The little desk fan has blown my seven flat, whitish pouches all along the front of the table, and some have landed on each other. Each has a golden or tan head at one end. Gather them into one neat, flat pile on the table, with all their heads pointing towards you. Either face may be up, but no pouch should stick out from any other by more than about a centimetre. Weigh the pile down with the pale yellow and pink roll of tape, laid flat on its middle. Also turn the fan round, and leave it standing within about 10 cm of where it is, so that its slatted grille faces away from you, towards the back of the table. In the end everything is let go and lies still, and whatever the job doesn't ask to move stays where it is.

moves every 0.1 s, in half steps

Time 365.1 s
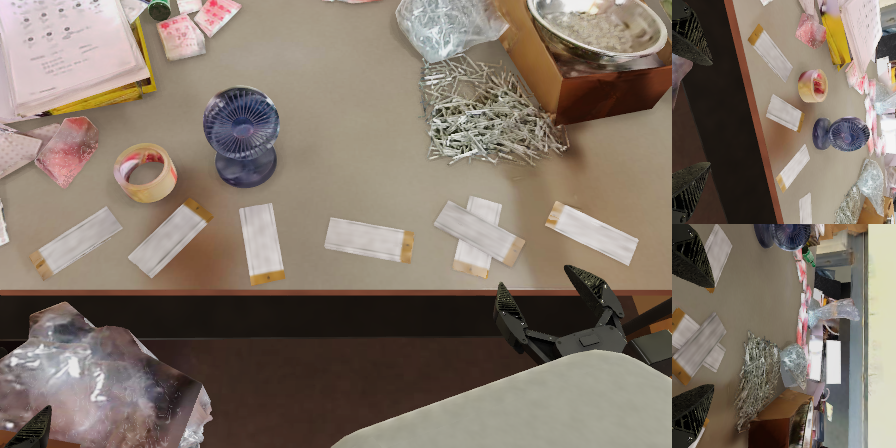C563 R568664318475528593596500526092e603636174 L407664277524558578596500470092e451645170

R489502505496494500500
R481502510490488497500
R470496519486482495500e557520558
R463496524485476492500e562526579
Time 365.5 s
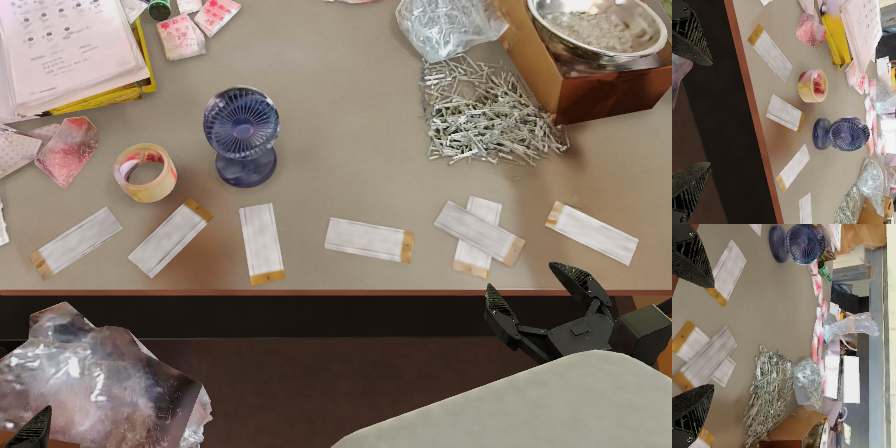C563 R563668319466538586593501536092e609639182 L407664277524558578596500470092e451645170

R459498528485472488500
R457498532485474490500
R454500534487472491495
R454504534485472488495
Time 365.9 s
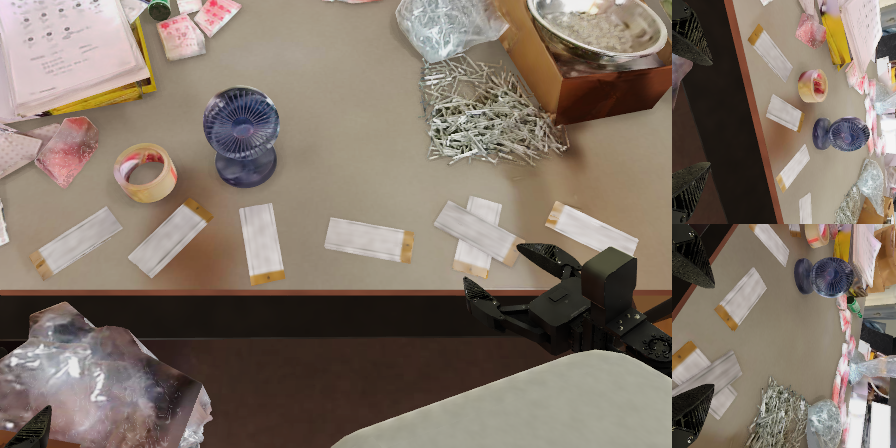C563 R554671324454553571584501554091e617645204 L407664277524558578596500470092e451645170

R457512532483472486495
R452506535487472487500
R454512534485472484500
R453514529485470484500
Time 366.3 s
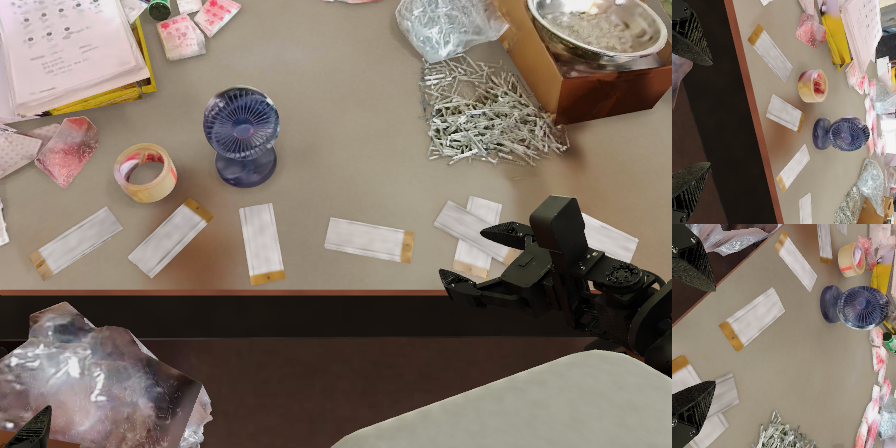C563 R544675329447566553571501570087e620645231 L407664277524558578596500470092e451645170

R455514532488472483500
R455518530486472480500
R453516529488472481495e496446624
R457518530490472481495e490436618
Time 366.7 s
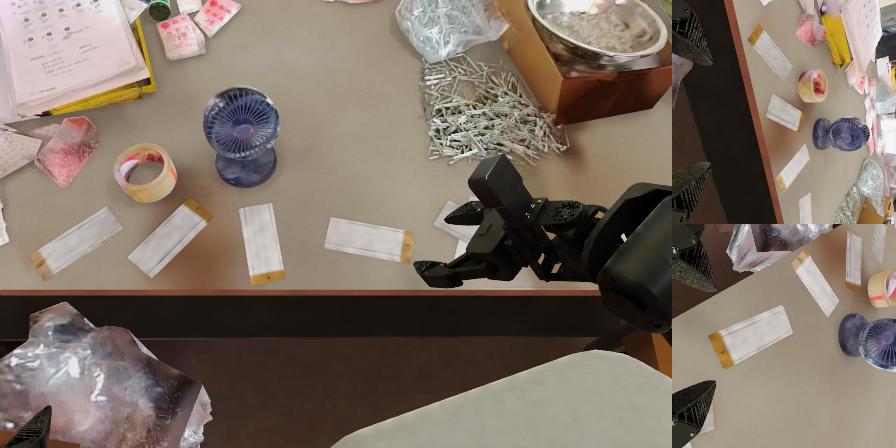C563 R535679333447578534555501583085e619637256 L407664277524558578596500470092e451645170

R461522530490472479495
R459522530490472477500
R455522528490472477500
R459522526492474479500
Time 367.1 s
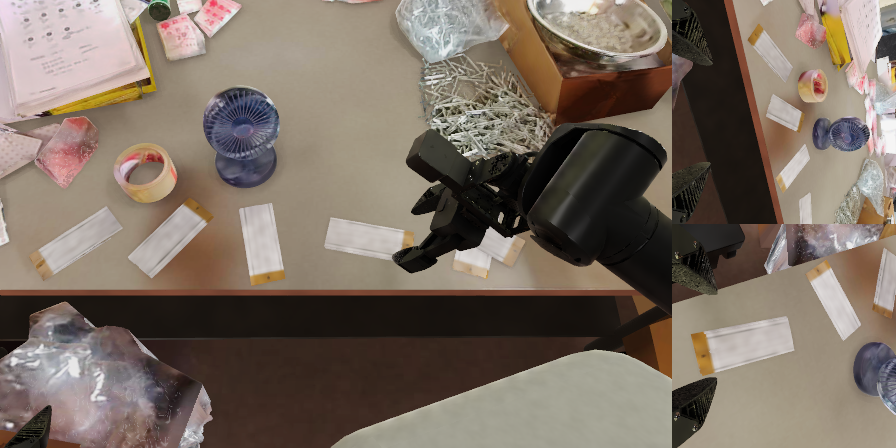C563 R526684338454587517537501593082e612625275 L407664277524558578596500470092e451645170

R476514520497484486500
R484512517499488488500
R481516512497488490500e470464535
R481514512497488490500
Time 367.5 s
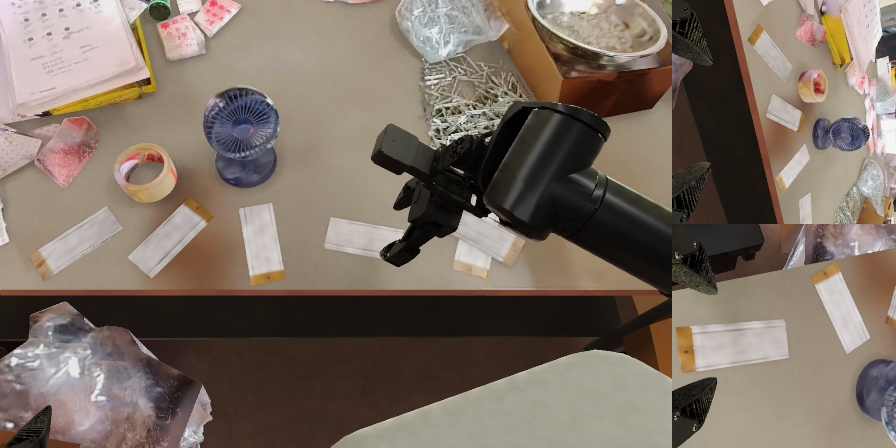C563 R521688341460591511528501596082e605618283 L407664277524558578596500470092e451645170

R491510511499490490500
R491506507499494494500
R491508505498496496500
R491508507501494494500
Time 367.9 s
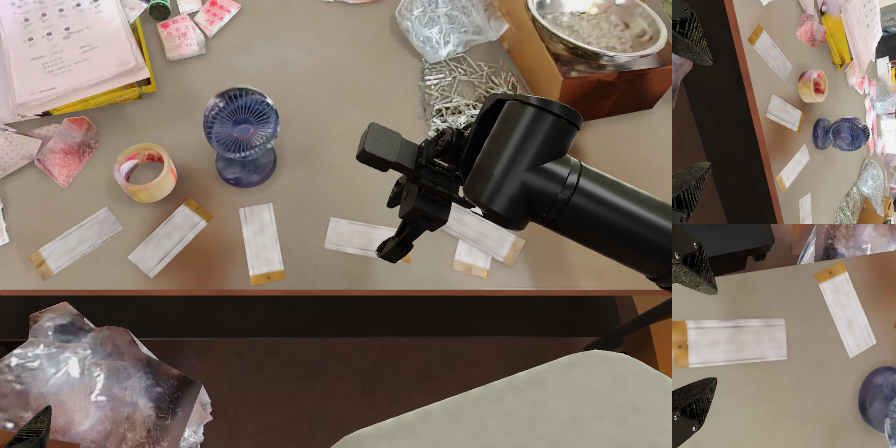C563 R520689342464593508523500597082e601615287 L407664277524558578596500470092e451645170

R489508507499494494500
R489508507499494494500
R495506506
hold
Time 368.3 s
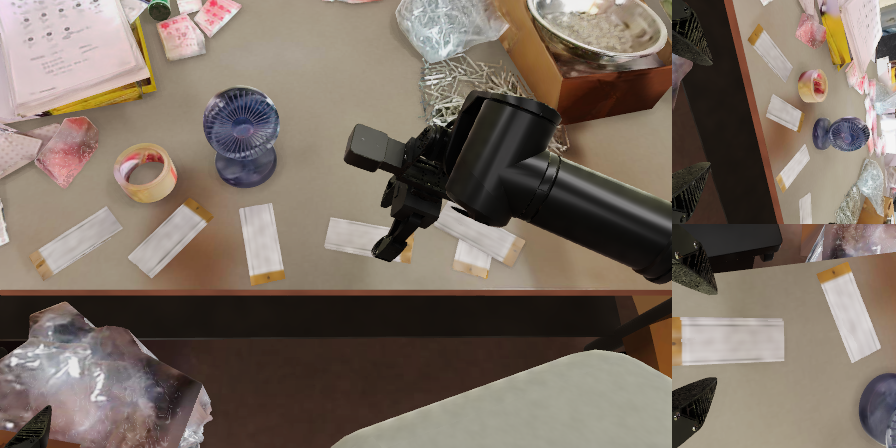C563 R518691343467594507520500598082e597614289 L407664277524558578596500470092e451645170

hold
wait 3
R493512505500498500494
R489526509500498500494
R491538505500500500495
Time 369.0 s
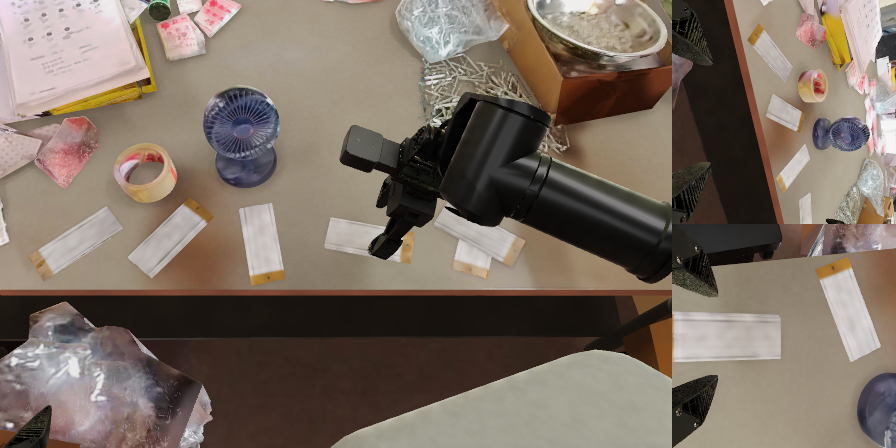C563 R516694345466594507519500598077e595614289 L407664277524558578596500470092e451645170

R496540504
R498530502
R500524500
R500522500
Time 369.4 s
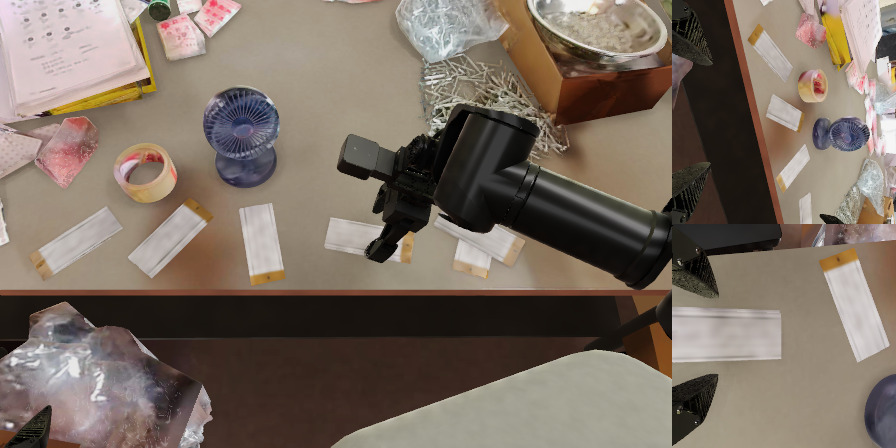C563 R516699345466594507519500598076e593617288 L407664277524558578596500470092e451645170

R502522498
R500518498
R500518498
R500518498
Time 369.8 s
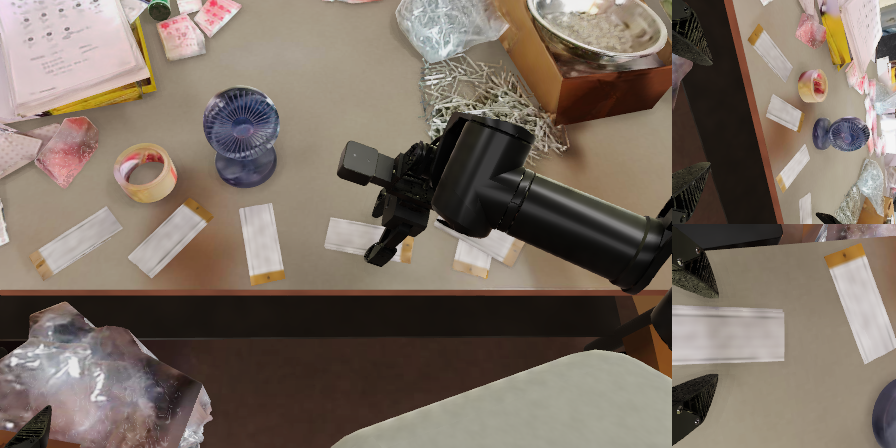C563 R516703345466594507519500598076e593618288 L407664277524558578596500470092e451645170

R500512498
R500508500
R500508500
R502506498500500500486
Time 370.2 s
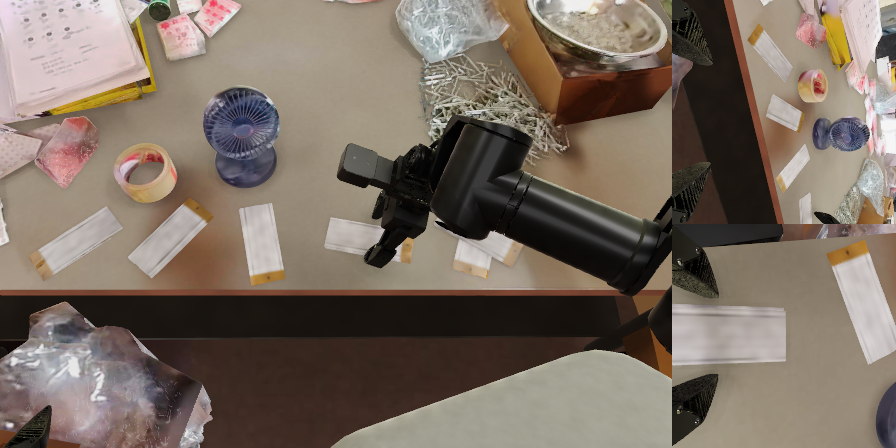C563 R516704345466594507519500598074e592618287 L407664277524558578596500470092e451645170

R500504498500500500486
R502502500500500500478
R502500500500500500485
R504500500500502500480
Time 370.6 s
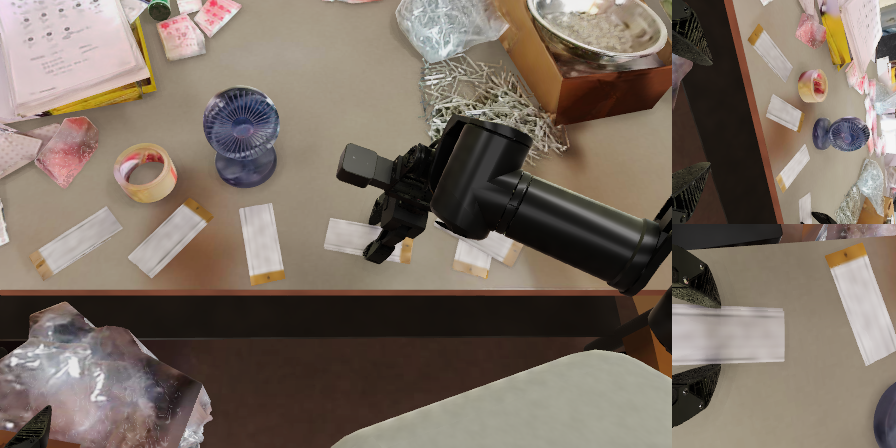C563 R515704345466594507519500598057e592618287 L407664277524558578596500470092e451645170

R504502498500502498484
R504502498500500498485
R502502498500500500485
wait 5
R502490498
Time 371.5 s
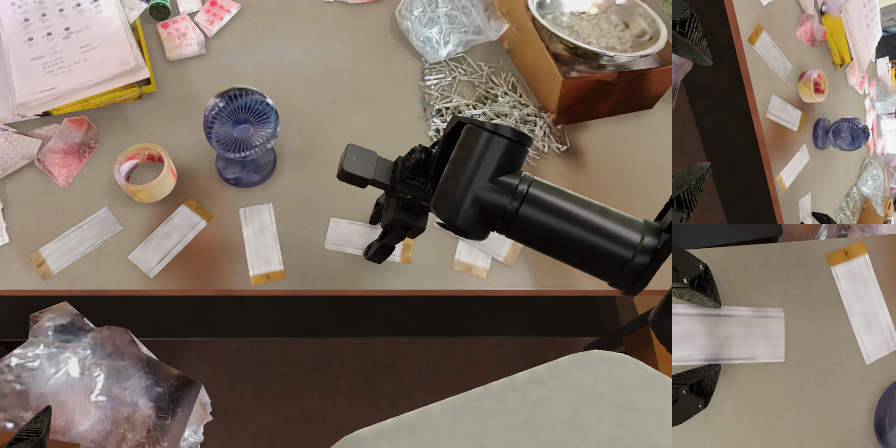C563 R516704345466594507519500598057e593618287 L407664277524558578596500470092e451645170

R502478500
R498468502
R493464505
R493466505
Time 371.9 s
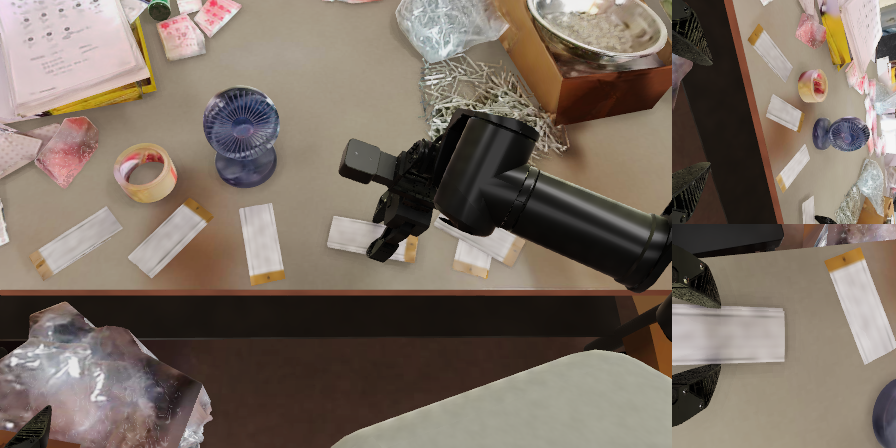C563 R517700344467594506519500598057e594617288 L407664277524558578596500470092e451645170

R493466505
R489474505500506502490
R487482507500514502490
R478488504502522502490
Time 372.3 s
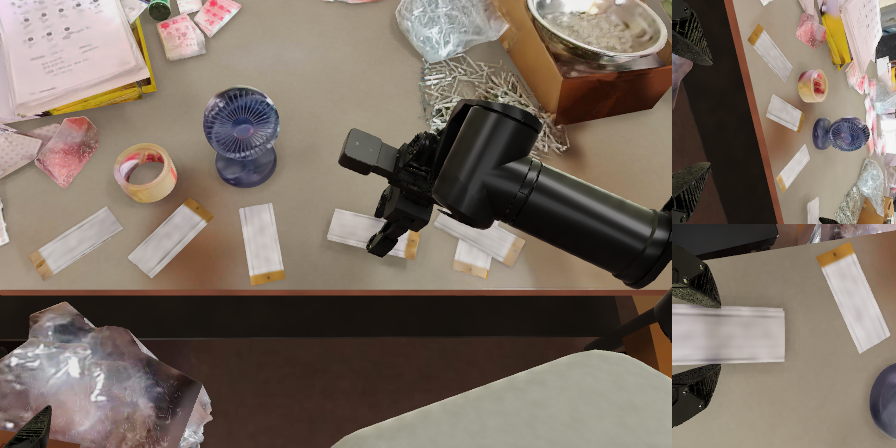C563 R517697345469594509528500596057e592617288 L407664277524558578596500470092e451645170

R476488502502528502490
R468488497500530504490
R468488499500532504490
R470490499499532506490
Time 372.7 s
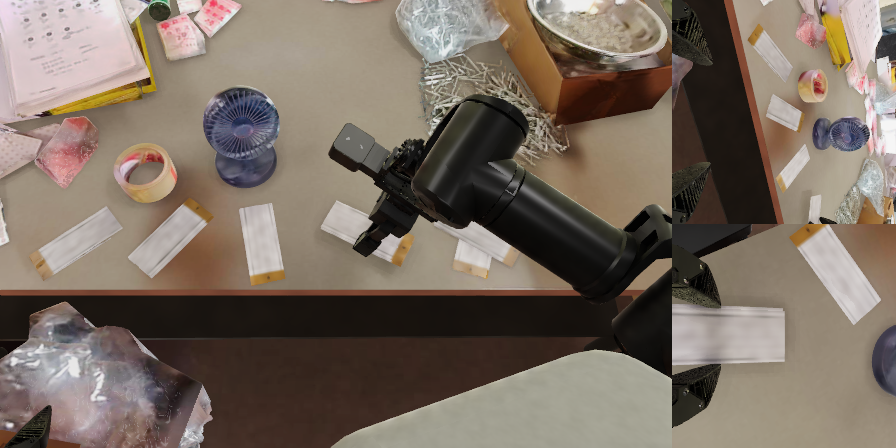C563 R514696345472595517549499587057e585624285 L407664277524558578596500470092e451645170

R472492499499534506490
R474494501500536504490
R478490504500536504490
R478492504500538504490
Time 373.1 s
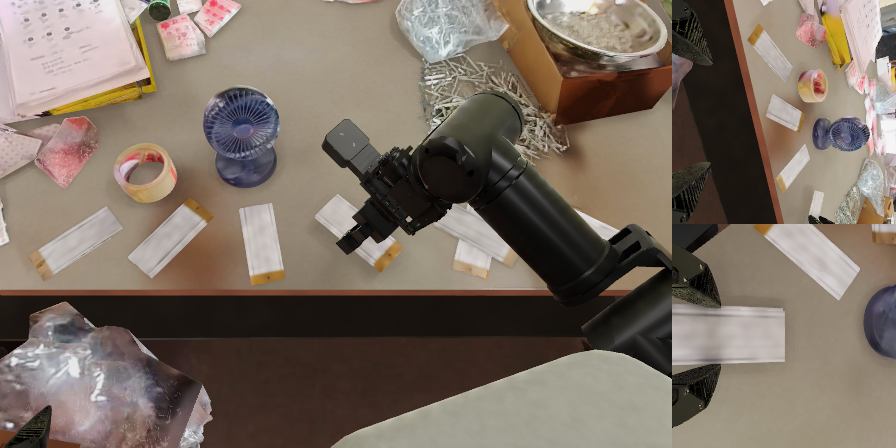C563 R510695346477594525570498572057e578628283 L407664277524558578596500470092e451645170

R476496500498536504490
R474498497498534504490
R476496500498536504490
R474498495497536506490
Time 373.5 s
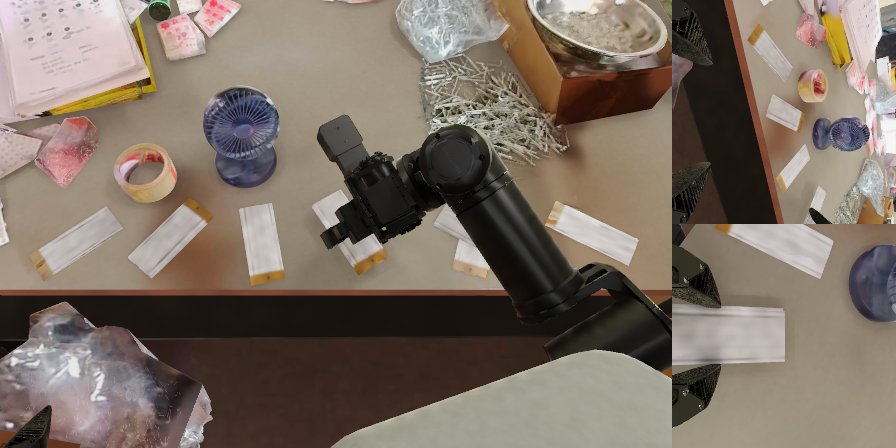C563 R507695346483594530586499551057e570633278 L407664277524558578596500470092e451645170

R482500498498534504490
R480502498498534502490
R480500498500534500490
R482500496500530500490
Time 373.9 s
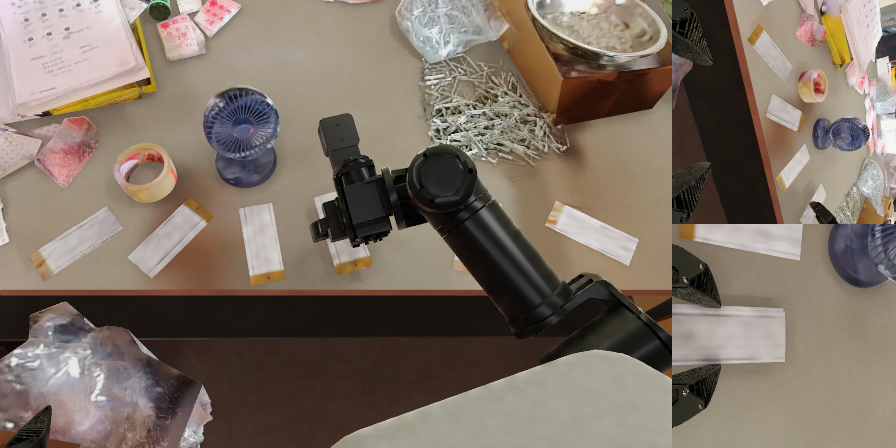C563 R504696346491594533596500526057e569635276 L407664277524558578596500470092e451645170

R480500498500528500490
R482498500502524500490
R484498500502520500490
R478506500500512502490
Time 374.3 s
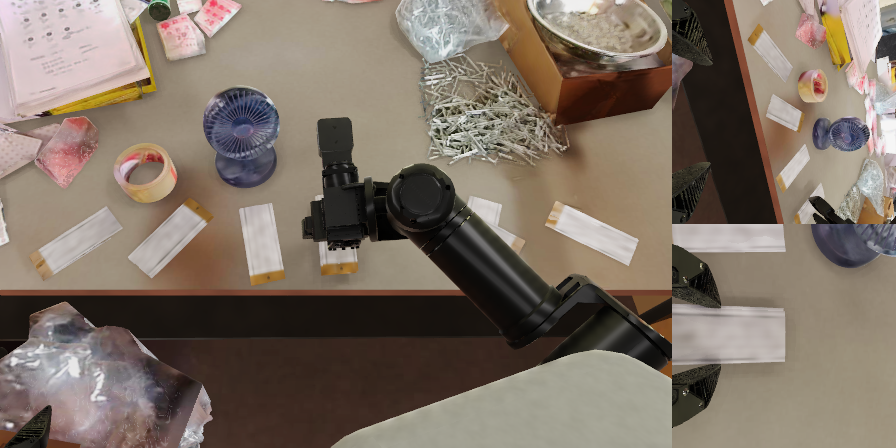C563 R501697345497594534600500509057e568635276 L407664277524558578596500470092e451645170

R474514501
R480516504
R483516504
R490512503
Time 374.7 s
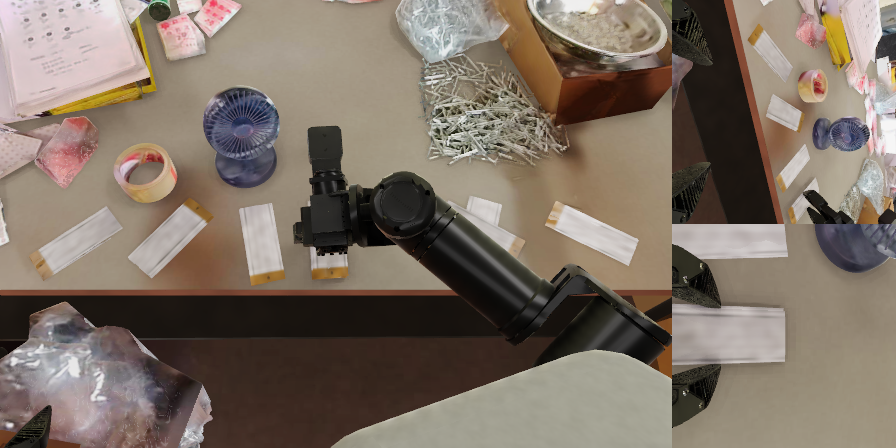C563 R498701345497594533600500509057e567633278 L407664277524558578596500470092e451645170

R496510504e509484515
R495506506502500500504e512482517
R503502508
R497498506502500500514
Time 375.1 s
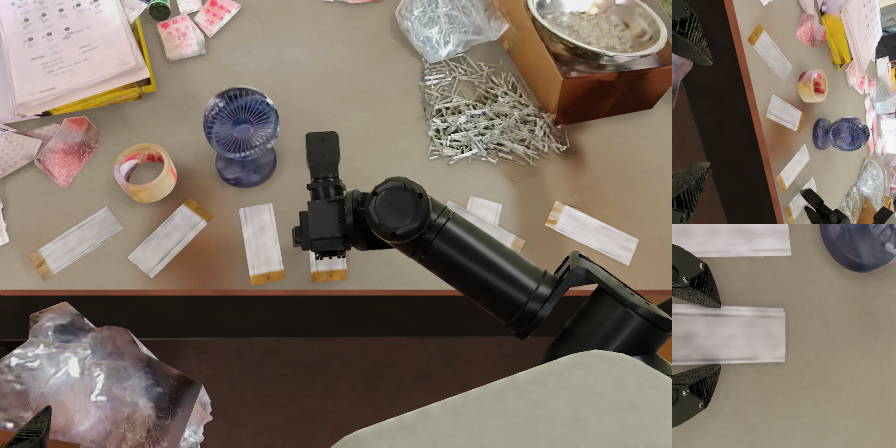C563 R498703345497594534600500509058e569631280 L407664277524558578596500470092e451645170

R497496506500500500508
R499494506500500500518e511482515
R496490504502500502513e512480517
R501480508504500498509
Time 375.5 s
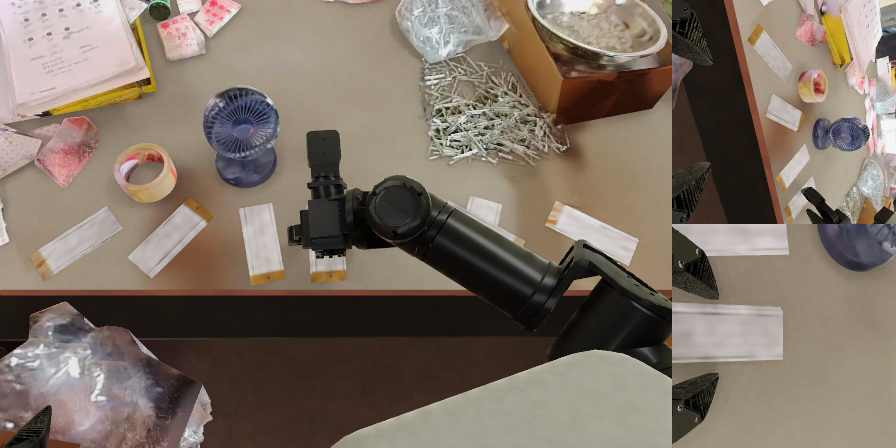C563 R498703346498594534600499509075e570629281 L407664277524558578596500470092e451645170

R496474502
R494452501
R494432501e520470524
R493454505e516472522
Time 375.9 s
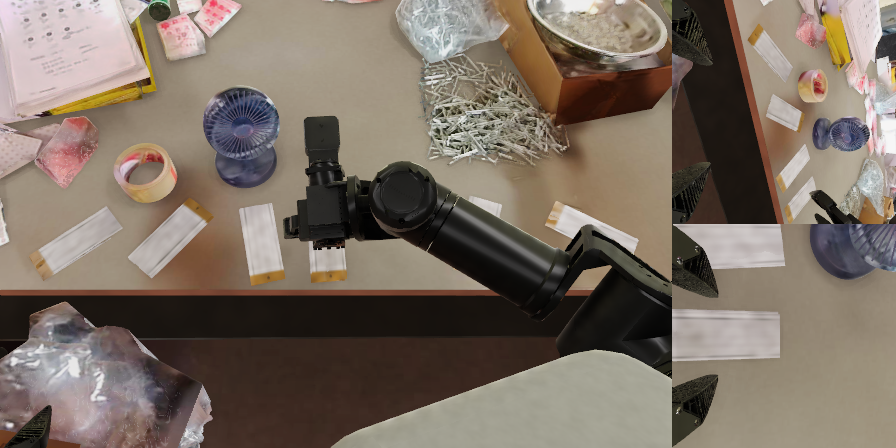C563 R498694345497594534600500509077e572627283 L407664277524558578596500470092e451645170

R499482508
hold
hold
hold
